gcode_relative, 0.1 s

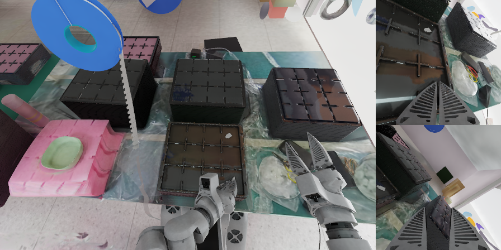R 471 -287 276, 98 0 -20, 16 -62 77, 58. L 367 -101 99, 55 -50 -67, -14 -84 52, 1. Camera 212 29 780, 52 8 -85, 8 -100 -5

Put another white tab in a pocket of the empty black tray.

T1 G91 G1 X0.0 Y0.0 Z0.0 A0.0 B0.0 C0.0 S59.9
T2 G91 G1 X-0.3 Y-0.4 Z0.6 A-0.3 B0.1 C0.0 S14.9
